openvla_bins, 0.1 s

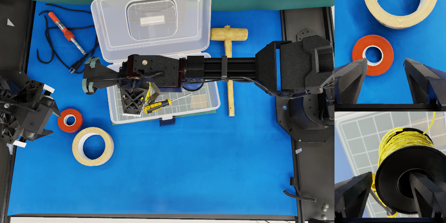R -95 -50 729, -15 19 97, 6 -98 20, 40. L -299 29 663, 34 33 88, -38 91 -19, 40. Camera 793, 5 -20 -98

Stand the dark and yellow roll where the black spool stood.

128 128 128 128 128 128 172 128 128 128 128 128 128 170
